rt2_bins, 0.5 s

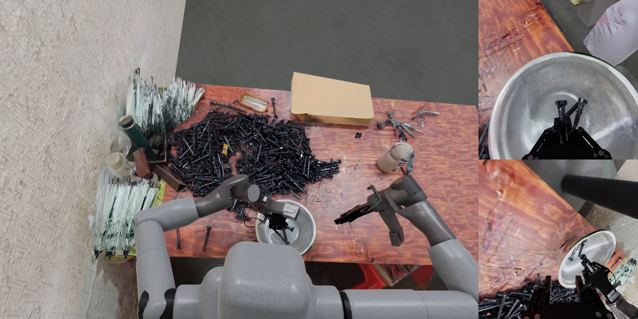R 293 -315 172, -8 51 -86, -55 69 46, 38. L 290 -125 73, -28 -58 -77, -90 43 0, 8. Camera -3 33 1217, 45 2 -89, 2 -100 -1

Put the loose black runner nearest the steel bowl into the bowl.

0 128 128 128 128 128 128 113 129 123 113 128 128 128 249
